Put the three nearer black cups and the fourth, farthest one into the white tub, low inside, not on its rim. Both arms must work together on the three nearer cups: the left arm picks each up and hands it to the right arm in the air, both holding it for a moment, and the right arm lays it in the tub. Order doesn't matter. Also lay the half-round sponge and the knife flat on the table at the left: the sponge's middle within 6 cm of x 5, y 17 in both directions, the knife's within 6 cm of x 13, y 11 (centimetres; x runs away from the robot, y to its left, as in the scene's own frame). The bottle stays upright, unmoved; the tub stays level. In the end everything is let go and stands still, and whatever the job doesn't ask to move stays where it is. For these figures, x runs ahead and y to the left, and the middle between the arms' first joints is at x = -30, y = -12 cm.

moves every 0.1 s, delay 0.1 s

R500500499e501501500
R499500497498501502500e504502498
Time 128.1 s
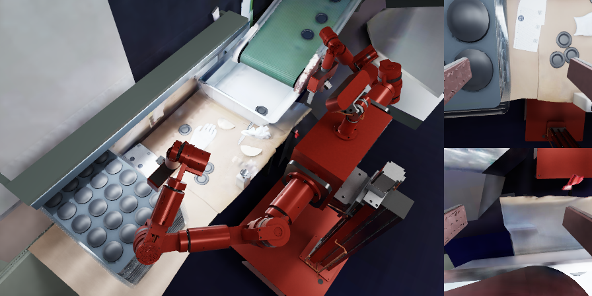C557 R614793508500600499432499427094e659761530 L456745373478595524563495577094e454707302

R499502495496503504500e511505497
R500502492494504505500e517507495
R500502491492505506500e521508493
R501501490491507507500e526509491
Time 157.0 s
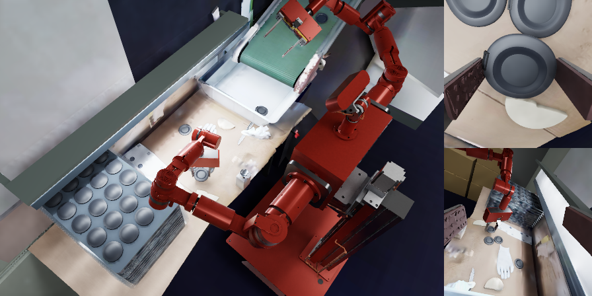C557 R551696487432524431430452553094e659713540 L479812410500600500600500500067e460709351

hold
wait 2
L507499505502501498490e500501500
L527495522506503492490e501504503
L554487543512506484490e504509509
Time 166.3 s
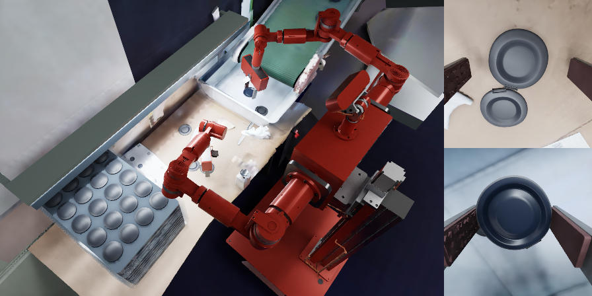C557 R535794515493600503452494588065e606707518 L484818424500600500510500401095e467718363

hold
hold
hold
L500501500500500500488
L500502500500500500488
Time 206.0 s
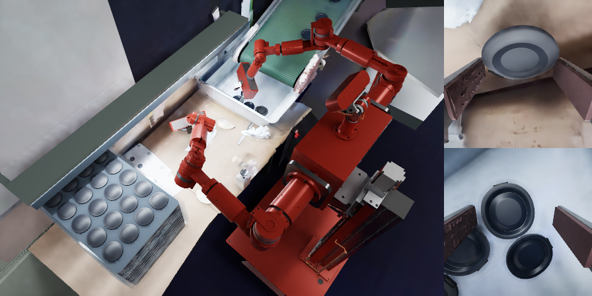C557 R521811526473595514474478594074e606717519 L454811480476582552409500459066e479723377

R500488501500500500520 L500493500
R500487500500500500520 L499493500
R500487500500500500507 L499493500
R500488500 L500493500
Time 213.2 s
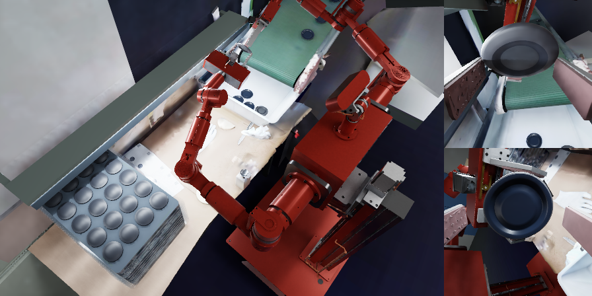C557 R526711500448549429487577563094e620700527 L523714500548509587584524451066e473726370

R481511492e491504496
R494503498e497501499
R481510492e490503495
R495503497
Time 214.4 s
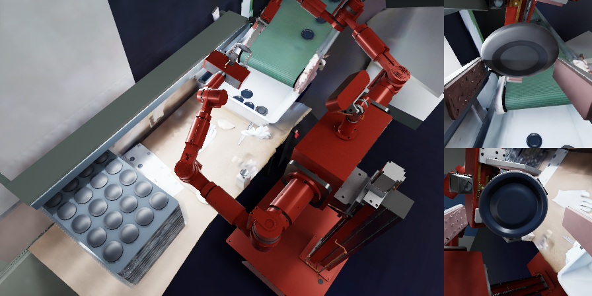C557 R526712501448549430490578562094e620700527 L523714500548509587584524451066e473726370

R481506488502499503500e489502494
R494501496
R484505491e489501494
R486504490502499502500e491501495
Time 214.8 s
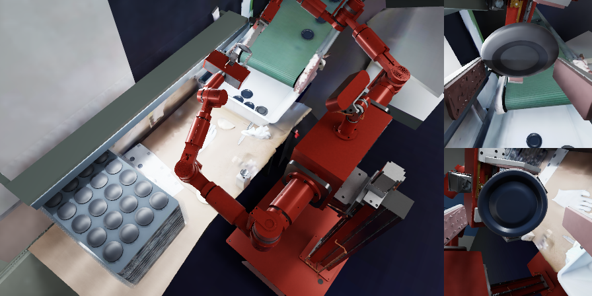C557 R524712500447548430489577562094e620700527 L523714500548509587584524451066e473726370

R495501496e497500498
R480505487503499503500e488501493
R494501495
R482504488502499504500e489501494
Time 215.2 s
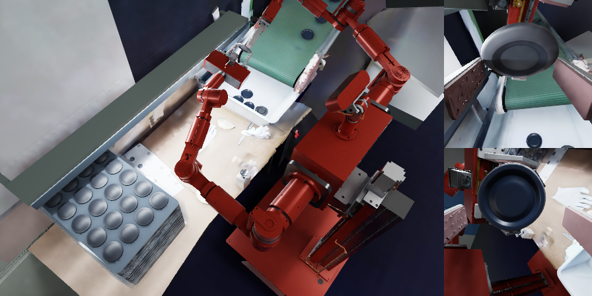C557 R524712501447549431490578562094e621700528 L523714500548509587584524451066e473726370

R494501496
R483503489502498504500e490501495
R485502489502498504500e491500495
R485501488502498504500e491500495
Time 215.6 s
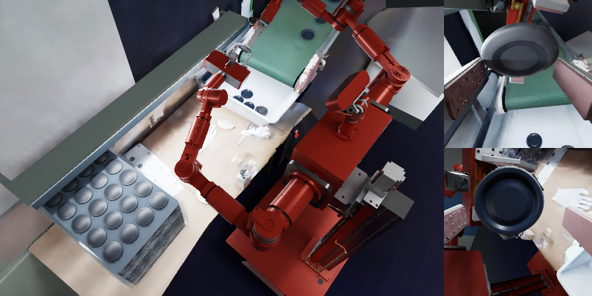C557 R524713501447549431490577562094e620700527 L523714500548509587584524451066e473726370

R484497489501499504500e492501495
R494499495e496500497
R480501484502498504500e486500493
R494500495
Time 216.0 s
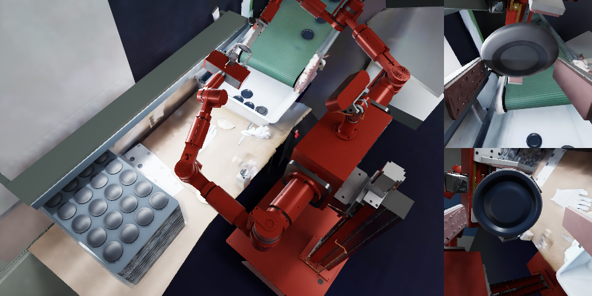C557 R526713501448550430490577562094e620700527 L523714500548509587584524451066e473726370

R483499487502498505500e491501495
R485499487502498505500e491501495
R494499495e497500498
R478499483502497506500e488501493
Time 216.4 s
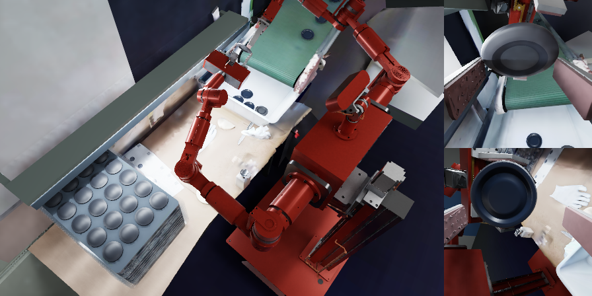C557 R526713502447549431491578562094e621700528 L523714500548509587584524451066e473726370

R493499494
R483500487502498505500e489501494
R485499487502498504500e491500495
R485499486502497504500e490500494
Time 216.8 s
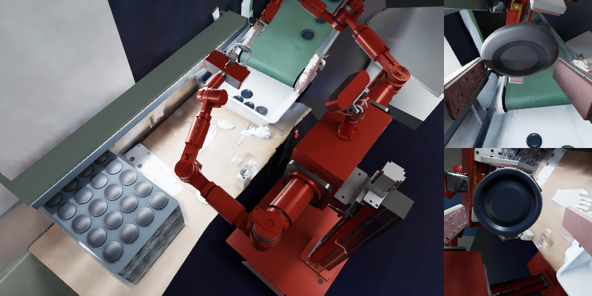C557 R524713501447549431491578562094e621700528 L523714500548509587584524451066e473726370

R494499495e496500498
R480499483503497506500e488501493
R494500494e497501499
R479498483502497506500e488501494
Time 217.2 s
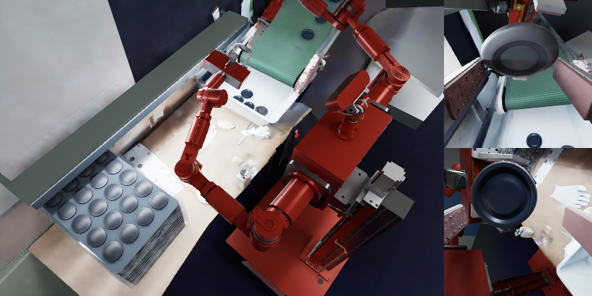C557 R524713501447549431490577563094e621700528 L523714500548509587584524451066e473726370

R494499495
R481498486502498506500e489500494
R494499494501499503500e497499498
R479496482502497507500e488500493
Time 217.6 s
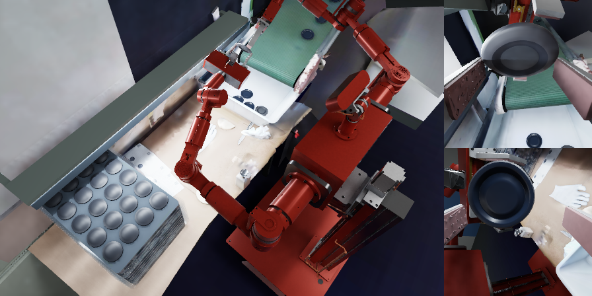C557 R524714501447549431491578562094e622701528 L523714500548509587584524451066e473726370

R484493487501498506500e491500495
R480496481502496507500e487500493
R484496482502496505500e489500494
R480494480502496507500e487500493
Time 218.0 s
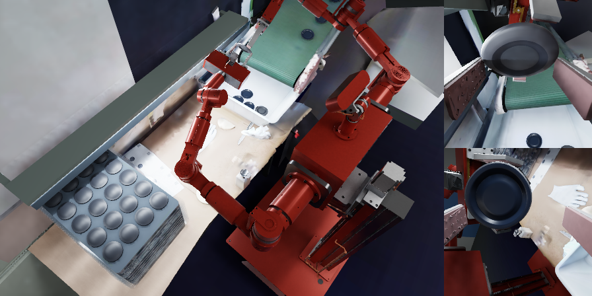C557 R524714502447550431492577563094e622700528 L523714500548509587584524451066e473726370

R494498493501498503500
R482493483502497507500e490501495
R494498494501499503500e498500498
R479492479502496509500e488500493
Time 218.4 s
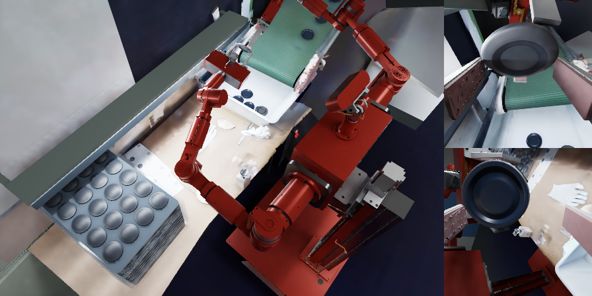C557 R524715502447550432492577563094e621700528 L523714500548509587584524451066e473726370

R494496494501498503500
R483492483502496507500e490500494
R485492484501496507500e491500495
R485492483501496507500e491500495
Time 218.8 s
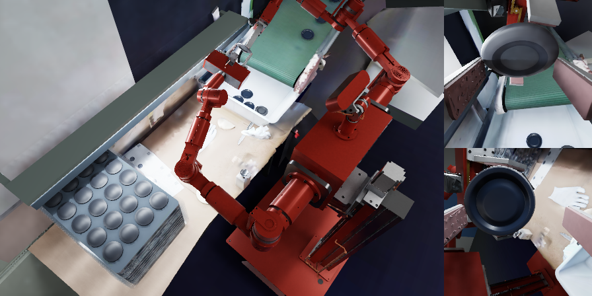C557 R524714502447550431492578563094e620700527 L523714500548509587584524451066e473726370

R494496493501498503500e497500498
R479491477502495509500e487500493
R494497493501498504500
R483492482502496508500e491501495
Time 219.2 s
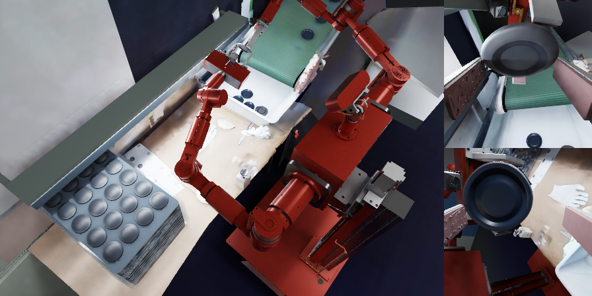C557 R524715502447550432493578563094e621700528 L523714500548509587584524451066e473726370

R495497493501498503500e497499498
R480490478502495509500e489500494
R494498493501498503500
R482488480502495509500e490499494
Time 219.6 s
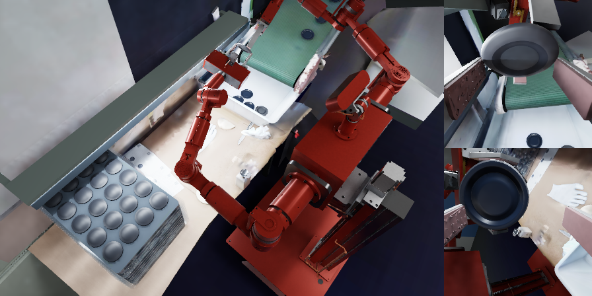C557 R524715502447551432493578563094e621701528 L523714500548509587584524451066e473726370

R495496493501498504500e497499498
R479486476502494510500e488499493
R494495493501498503500
R482487480502495509500e489499493
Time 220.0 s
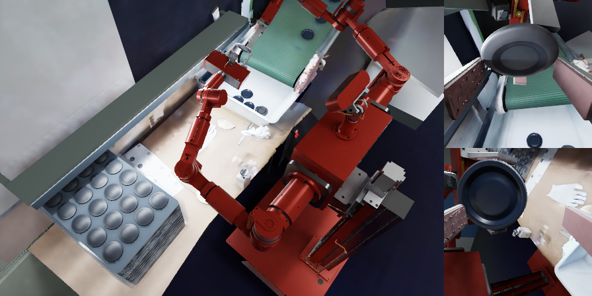C557 R524716502447551432494578563094e621701528 L523714500548509587584524451066e473726370

R494496492501498504500e497499498
R479484477502494511500e487498492
R495496493501498503500
R486489479502494508500e489500494
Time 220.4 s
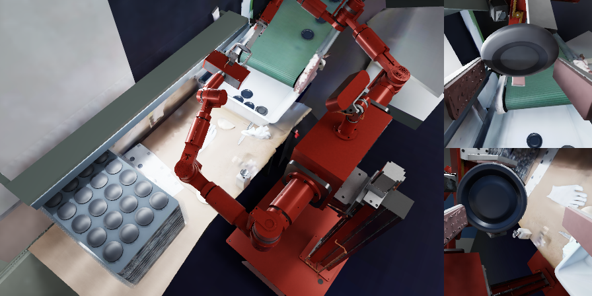C557 R524716502447551432494578563094e621701528 L523714500548509587584524451066e473726370

R495496493501497504500e496499497
R482485475502493510500e487499492
R495495492501498504500e496500498
R481484476502494510500e488498493
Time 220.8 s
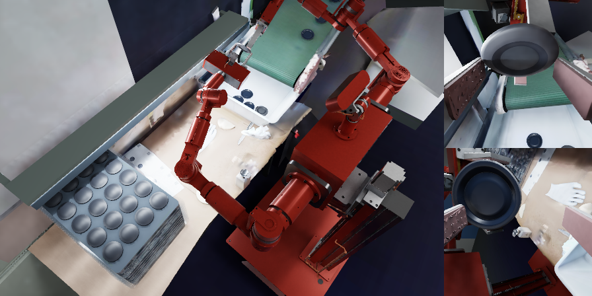C557 R525716503447551432495578563094e622701528 L523714500548509587584524451066e473726370

R495495493501498503500
R483484480502494509500e488498493
R495495493501497504500e495499497
R481482475502493511500e486497492
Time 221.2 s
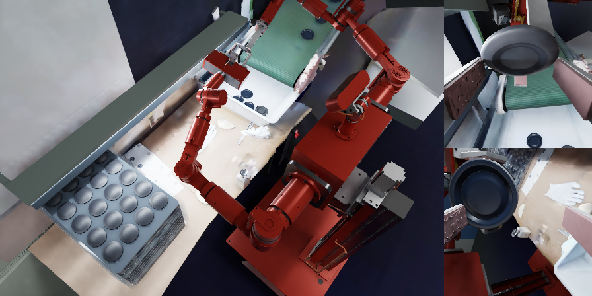C557 R524717502447551432493577563093e622701528 L523714500548509587584524451066e473726370

R495494492501498503500
R483481479502495510500e489496493
R495494493501498504500
R483480479502495510500e490495493
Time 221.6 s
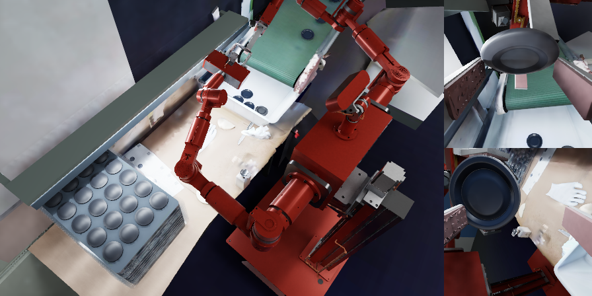C557 R524717502447551432494578563093e621702528 L523714500548509587584524451066e473726370

R486484479501495508500e490496493
R483477477502494511500e489494492
R495492493501498504500
R483477479502494511500e490494493
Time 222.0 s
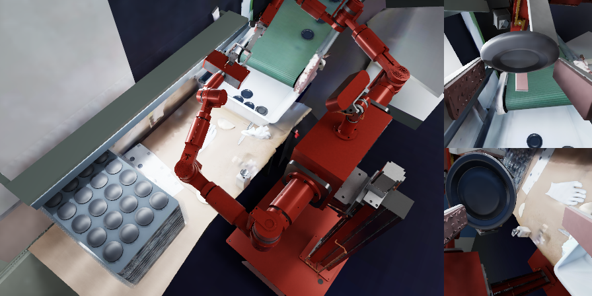C557 R525718503448552432496578562093e621702528 L523714500548509587584524451066e473726370

R495492492501497504500
R484476479503494511500e490493492
R487477478501494509500e491494493
R482472477503494513500e490492492
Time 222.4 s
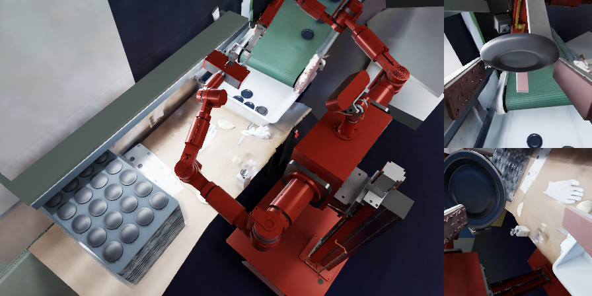C557 R524718502448551432495578562093e620702528 L523714500548509587584524451066e473726370

R495491492502498505500
R483473478503494513500e492493494
R495491490501497504500
R498496499
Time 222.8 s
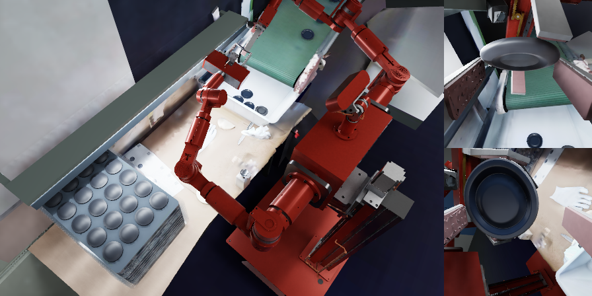C557 R523716499449551431490577563093e619701527 L523714500548509587584524451066e473726370

R493488497500499505500e498497498
R497496499
R498497500
R498497500
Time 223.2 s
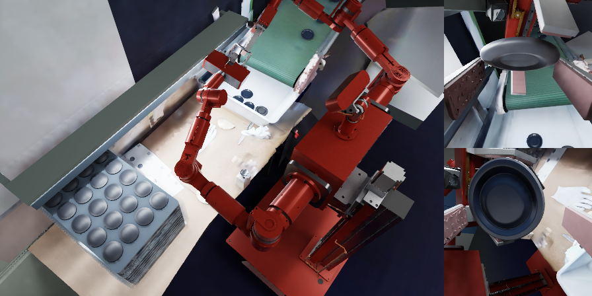C557 R523716498449550430489577563093e620700527 L523714500548509587584524451066e473726370

R497497500
R517485511e516493507
R557463527e546483517
R568459530e553482518
R536480516e529491508
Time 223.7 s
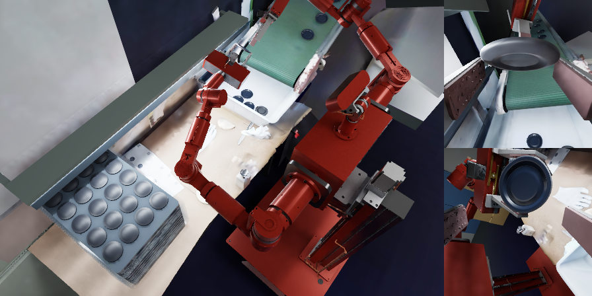C557 R536705505447548430486576563093e627697530 L523714500548509587584524451066e473726370

R507496503
hold
hold
hold
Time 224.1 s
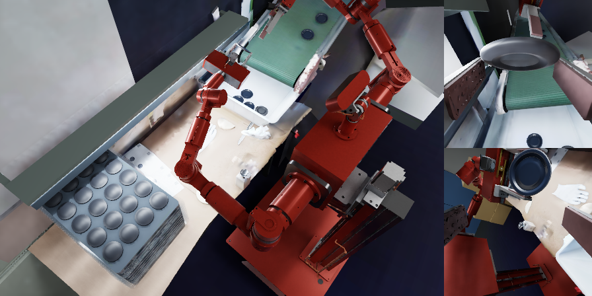C557 R542702507447548430486576563093e634695532 L523714500548509587584524451066e472725369

R498503497 L502502499498499501490
R497507495 L504504497496499502490
R496509493 L505504495495499504490
R495510493 L505505495494498504490
R497508495 L504503496497499503490
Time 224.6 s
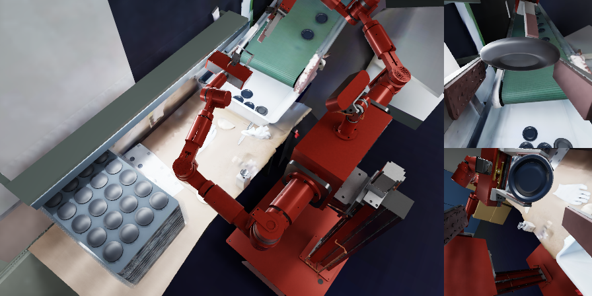C557 R540705504447548430486576563093e634697532 L526716498546518587584522451066e471719369

R497507495 L504503496497499503490
R496508494 L504504496495499503490
R496509493 L504503496496499504490
R498506496 L503503497497499502490
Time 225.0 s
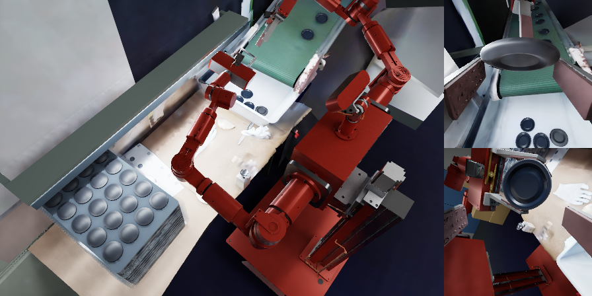C557 R538708502447548430486576563093e635699533 L527717497544524587584523451066e471712368

R498505496 L503502497498499502490
R497505495 L503502497497499502490
R497506496 L504503497497499503490
R498506496 L503502498497499502490
